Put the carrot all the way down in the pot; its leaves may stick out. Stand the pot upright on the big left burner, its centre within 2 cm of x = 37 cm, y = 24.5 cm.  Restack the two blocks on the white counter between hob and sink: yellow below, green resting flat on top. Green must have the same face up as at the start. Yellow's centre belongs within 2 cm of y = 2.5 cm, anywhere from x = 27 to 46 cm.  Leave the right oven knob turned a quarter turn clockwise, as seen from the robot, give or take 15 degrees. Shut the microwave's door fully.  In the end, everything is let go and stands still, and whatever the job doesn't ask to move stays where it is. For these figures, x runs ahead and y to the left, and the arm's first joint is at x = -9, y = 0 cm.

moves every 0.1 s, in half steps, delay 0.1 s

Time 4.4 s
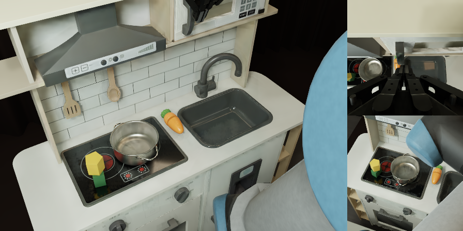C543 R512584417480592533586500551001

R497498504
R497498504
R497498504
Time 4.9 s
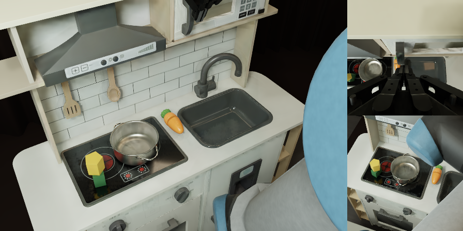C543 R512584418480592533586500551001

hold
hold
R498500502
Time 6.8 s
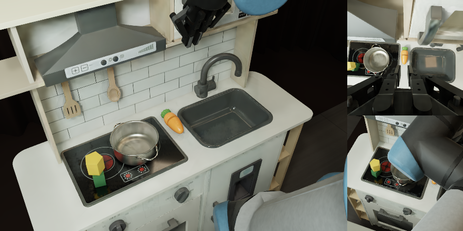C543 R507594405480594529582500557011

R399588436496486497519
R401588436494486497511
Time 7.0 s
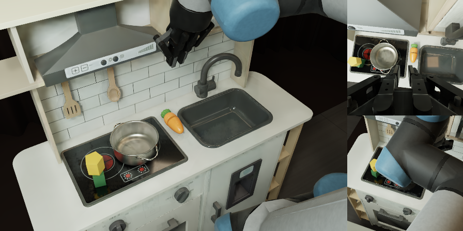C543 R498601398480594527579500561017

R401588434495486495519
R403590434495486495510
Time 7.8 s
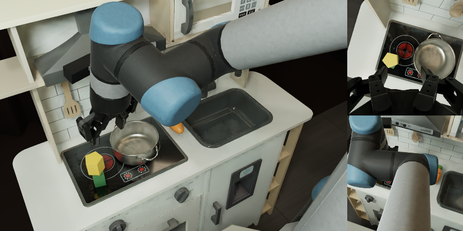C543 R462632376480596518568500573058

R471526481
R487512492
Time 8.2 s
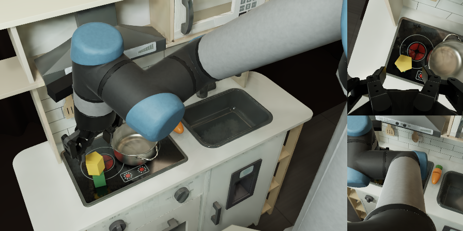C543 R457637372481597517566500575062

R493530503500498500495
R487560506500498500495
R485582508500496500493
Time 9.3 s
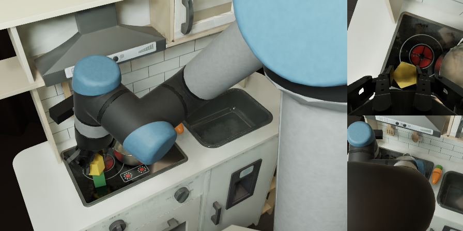C543 R454653374480597517565500576036

R500502498500500500464
hold
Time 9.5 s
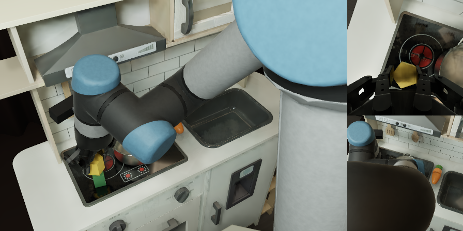C543 R454653374480597517565500576036

hold
hold
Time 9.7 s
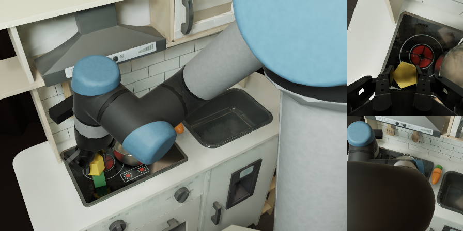C543 R454653374480597517565500576036

hold
R514474490
R523448479502502500490
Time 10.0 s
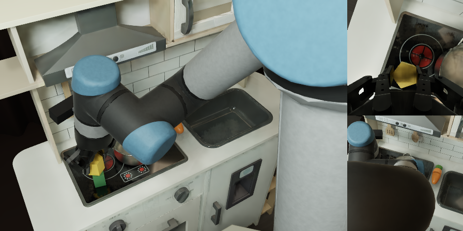C543 R454652374480597517565500576036

R568436456507506505490
R602446441513512510490
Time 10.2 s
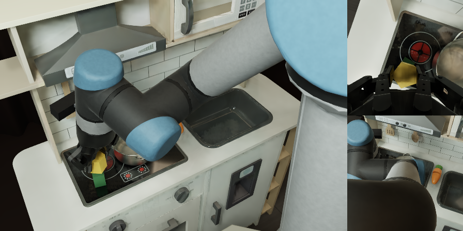C543 R457647371480596518565500576036

R640466457513518510490
R648480486511524508490
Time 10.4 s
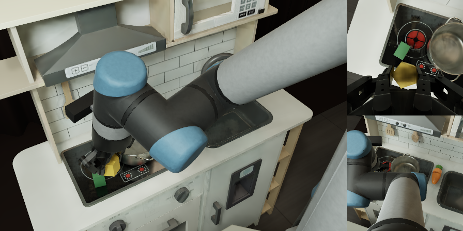C543 R467643366478595522568499573036

R649504529505528505490
R642516552501530504490
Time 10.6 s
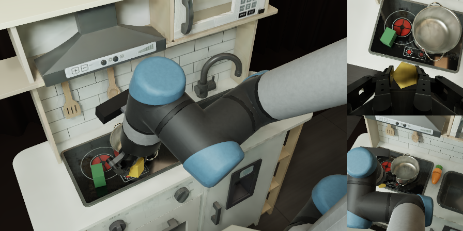C543 R481642365478594526574498567036

R610536590494526499490
R582546612489524494490
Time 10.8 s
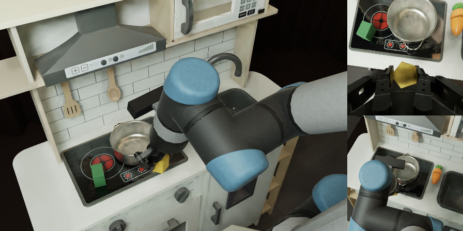C543 R494644371480594528580499560036

R564560623487516492490
R568562622489512494490
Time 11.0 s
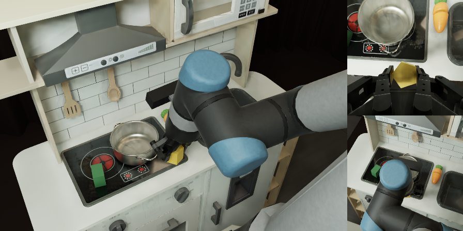C543 R501649381484595525584500554036

R567550589494506497490
R563534562
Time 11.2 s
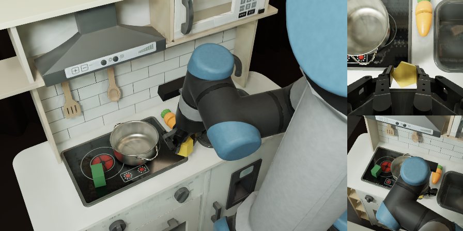C543 R507655391486597522586500552036

R538514528
R516506515
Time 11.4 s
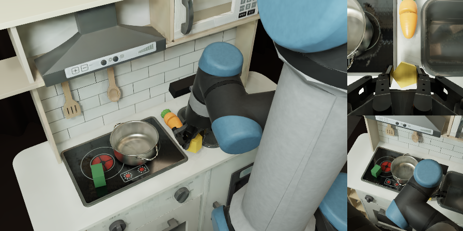C543 R512658396487597522586500551036

hold
hold
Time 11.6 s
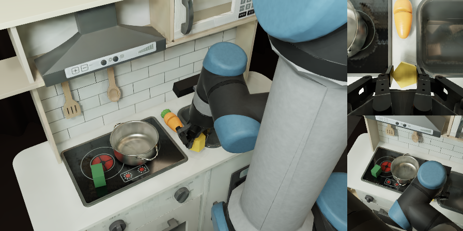C543 R513658397487597522586500551036

hold
R497512506
R495526507
R495528507
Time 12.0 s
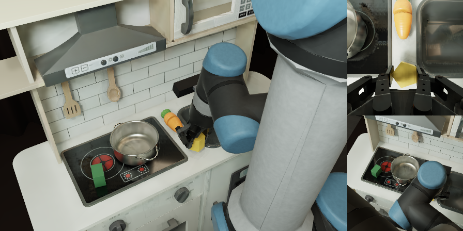C543 R513659397487597522586500551036

R497518504
R500508500500500500518
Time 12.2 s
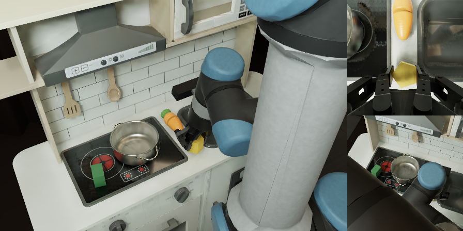C543 R513662398487597522586500551036

R500504500500500500518
R500500498500500500518
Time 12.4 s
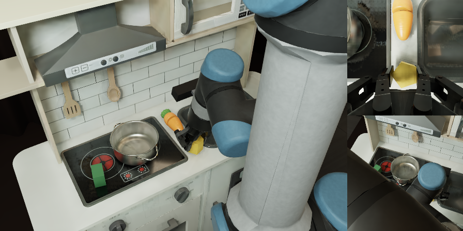C543 R512662398487597522586500551039

R500500498498500500511
hold
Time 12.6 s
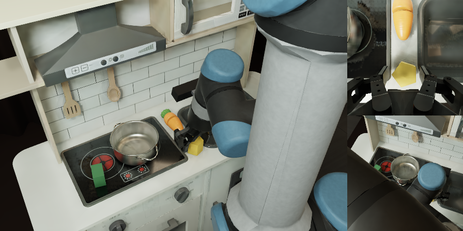C543 R513662398487597522586500551053

hold
hold
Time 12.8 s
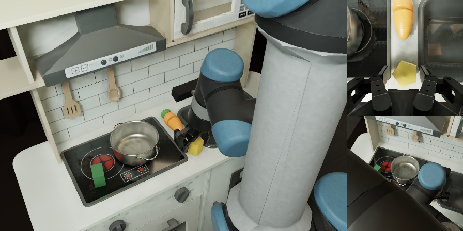C543 R513662398487597522586500551054

hold
R503474494
R506448489
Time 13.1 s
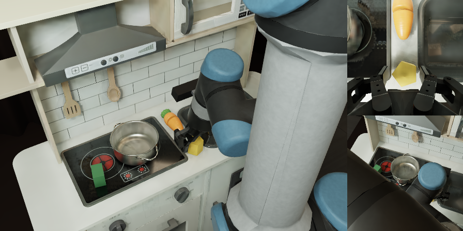C543 R513662398487597522586500551054

R491418466502502500500
R471408449502504500500
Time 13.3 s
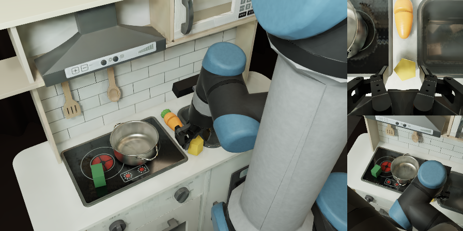C543 R513657396487597521586500551054

R430428432502510500500
R399458432500512500500
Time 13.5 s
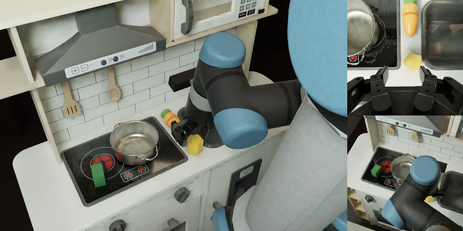C543 R510649391487597522587500549054

R374490436500514500500
R371498446500514500500
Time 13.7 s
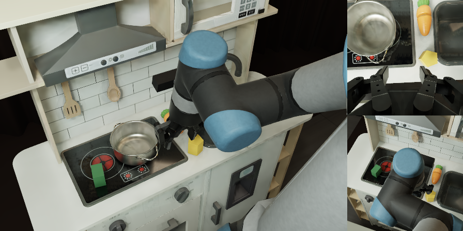C543 R500646385488597523589500546054

R365508455500514500500
R365510457500514500500
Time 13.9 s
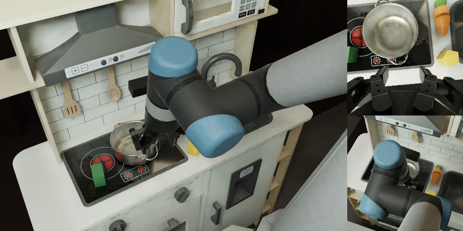C543 R488646380489597523591500542054

R365514459500514500500
R367512459500514500500
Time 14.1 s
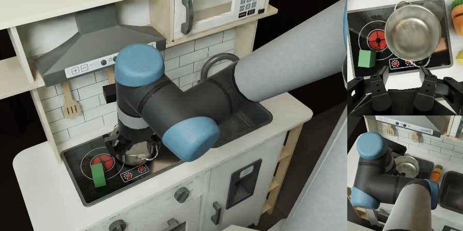C543 R475647376490597524593500538054

R391512469500510500500
R419508477500508498500
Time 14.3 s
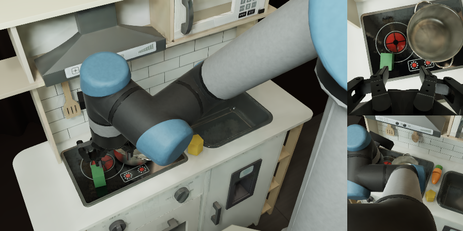C543 R464648372491597524594501534054

R461506488
R483502495
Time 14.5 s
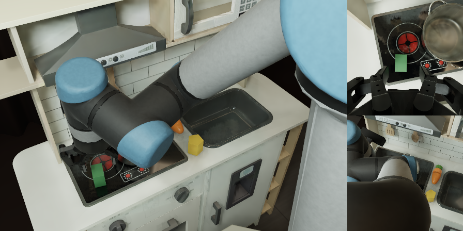C543 R457648370492597524595500532054

R500502500
hold
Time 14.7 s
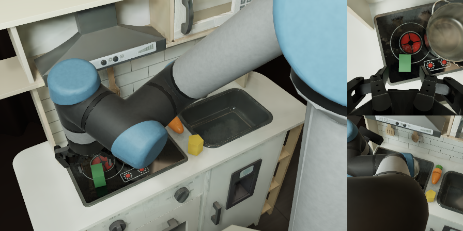C543 R456649370492597525595500531054

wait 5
R499528508500500500494
R498554514500502500494
R497570518500504500489
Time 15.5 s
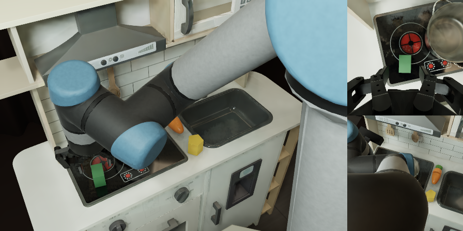C543 R456651371492597525595500531050

R497566518500504500494
R498548512500502500495
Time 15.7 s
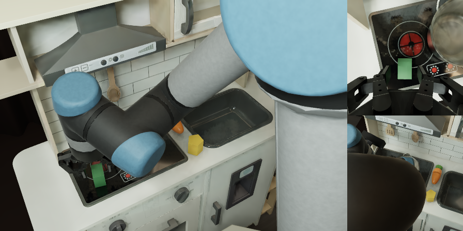C543 R455657372492597525595500530044

R501530506
R502510500500500500460
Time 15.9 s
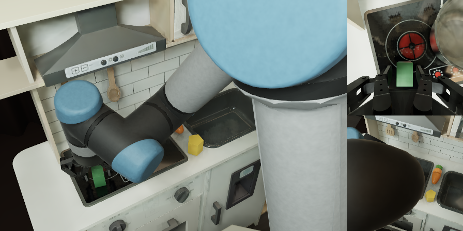C543 R455661374492597525596500530042

R504502501500500500460
R502500500500500500461
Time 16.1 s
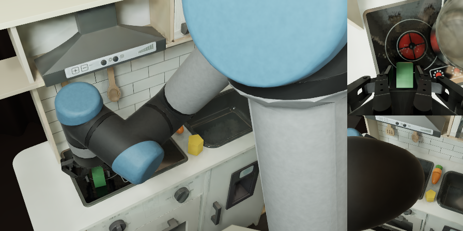C543 R455662374492597525596500530031

R502500500498500500476
R502500498498500500476
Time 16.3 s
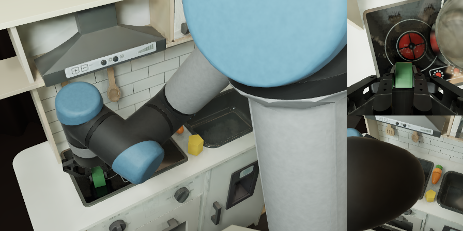C543 R455662374492597525596500530024

R502500498500500500476
hold
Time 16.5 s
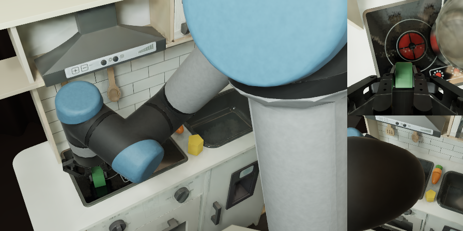C543 R455662374493597524595500530024

hold
hold
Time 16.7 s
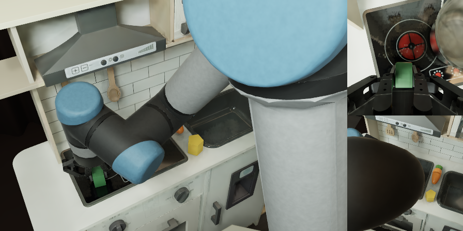C543 R455662374492597525595500530024

hold
R505474495
R508448489
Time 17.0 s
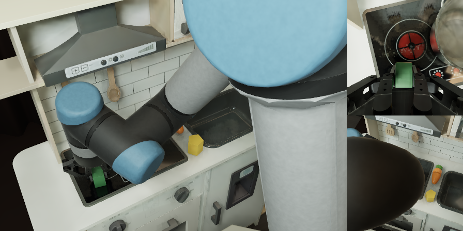C543 R455662374493597525596500530024

R534416487
R558402489500496502490
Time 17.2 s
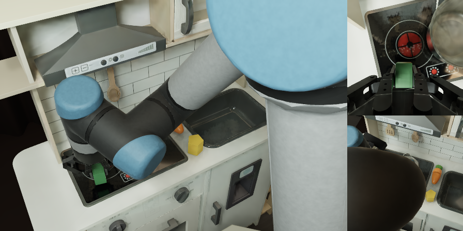C543 R457657373493597524596500530024

R598424509500490502490
R617456526500486500490
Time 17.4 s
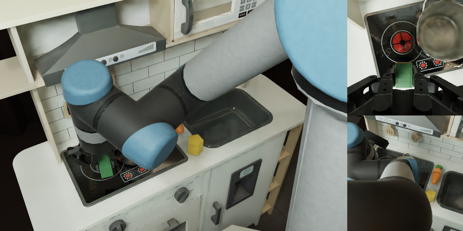C543 R463648372492597524595500531024

R630490550500484500490
R624496560502484500490
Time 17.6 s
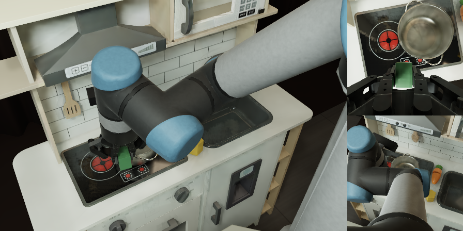C543 R474645374491597523593500535024

R621508571502484502490
R618510573502486500490
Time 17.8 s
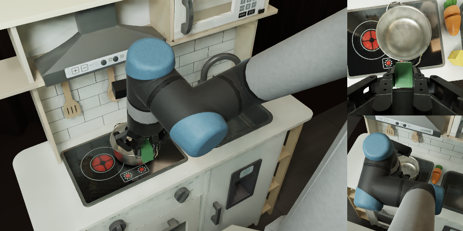C543 R486646380490597523592500540024

R618512575500486500490
R616512575500486500490
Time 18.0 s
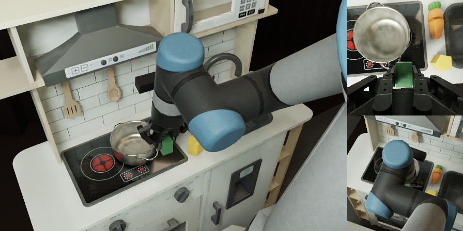C543 R497647387489597523590500544024

R594510561500488500490
R570508545502490500490
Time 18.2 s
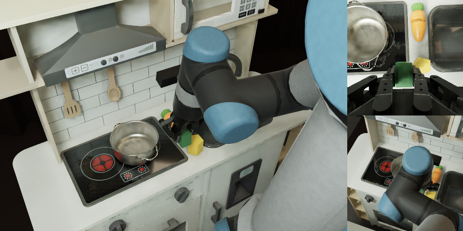C543 R507648393488597522588500548024

R535502524
R515500510
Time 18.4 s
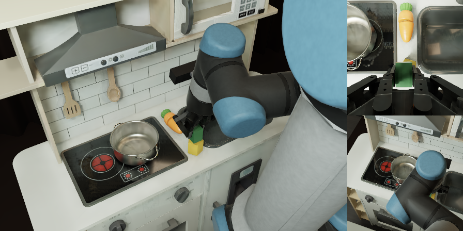C543 R512649397487597522586500551024

hold
hold
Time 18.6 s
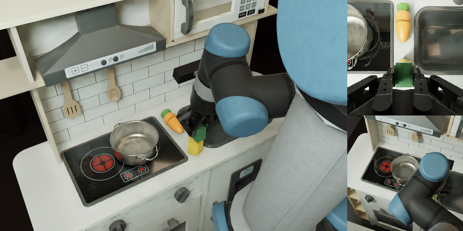C543 R513649397487597522586500551024

hold
R497510506
R497522508
R497524508
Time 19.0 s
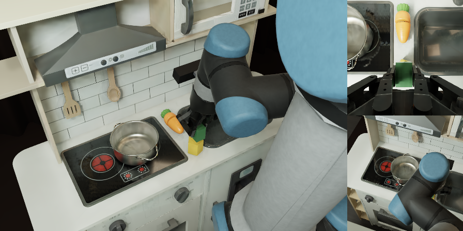C543 R513650398487597522586500551024

R497518504
R500508502500500500522
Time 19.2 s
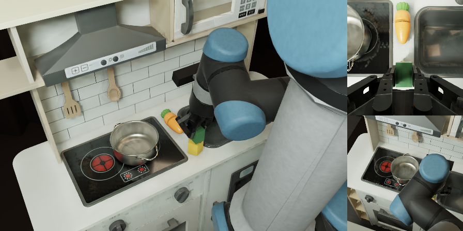C543 R513652399487597522586500551024

R500506500500500500522
R500502498500500500522
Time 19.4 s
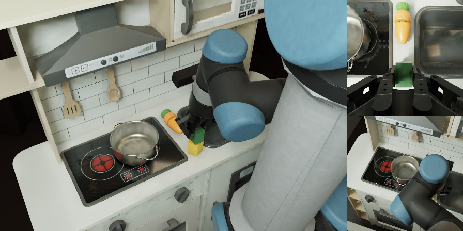C543 R513652399487597522586500551029

R500502498498500500513
hold
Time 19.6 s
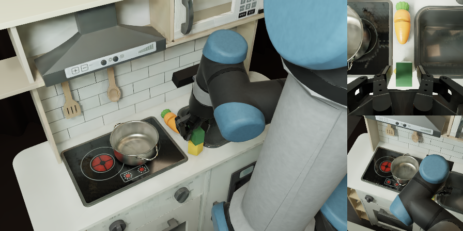C543 R513653399487597522586500551046

hold
hold
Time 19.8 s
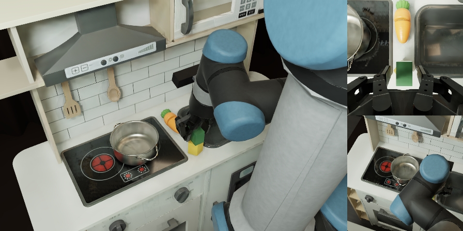C543 R513653398487597522586500551046

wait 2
R503478494
R505456491
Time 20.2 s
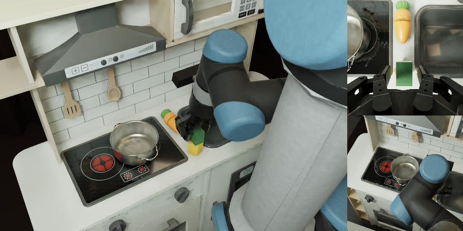C543 R513652398487597522586500551046

R507420469504500503500
R506404450505500507500
